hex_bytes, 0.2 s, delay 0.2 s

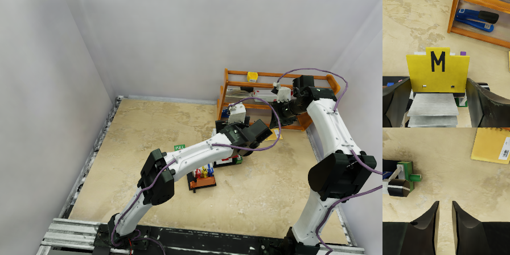R 367 619 503, -20 88 43, 97 11 23, 17. L 162 610 457, -10 45 88, 99 -7 15, 75. Camera 819, 1 79 62, 100 -2 0

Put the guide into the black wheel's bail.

805800804800800800CA78068057FE7F47FA7EB527
